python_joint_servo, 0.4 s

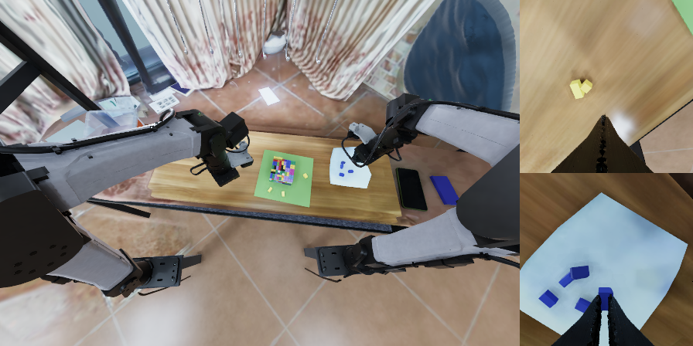R joints -17 101 68 -52 -6 -46, 321 -394 46, 11 7 -99, 48 -88 0, 8. L joints -42 111 83 -61 1 16, 267 72 49, -1 -1 -100, -85 -52 1, 0. Camera 60 -23 555, 40 -4 -92, -5 -100 2
right.servo_j([-0.304, 1.771, 1.192, -0.900, -0.097, -0.810])
right.gripper.move(0.008)
left.servo_j([-0.731, 1.946, 1.440, -1.067, 0.009, 0.286])
left.gripper.move(0.000)

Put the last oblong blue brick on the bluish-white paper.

right.servo_j([-0.314, 1.753, 1.187, -0.904, -0.110, -0.834])
right.gripper.move(0.006)
left.servo_j([-0.735, 1.958, 1.449, -1.058, -0.005, 0.287])
